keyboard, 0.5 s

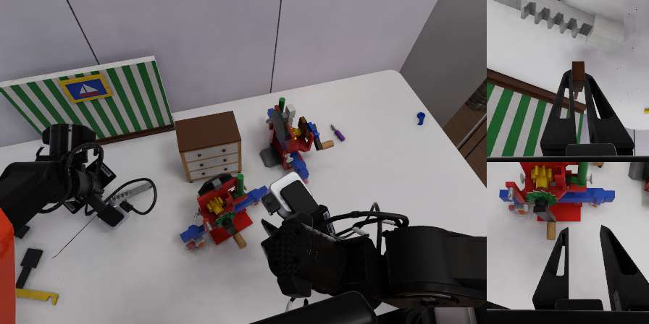R 48 475 186, -40 65 64, 84 0 54, 26. L -321 619 315, -18 89 41, -69 18 -70, 9. Camera 663, 0 85 52, 100 0 0

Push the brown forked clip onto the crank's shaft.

R> d34 r7 s23 L> d33 r24 s13 i4 q8 l13 x9
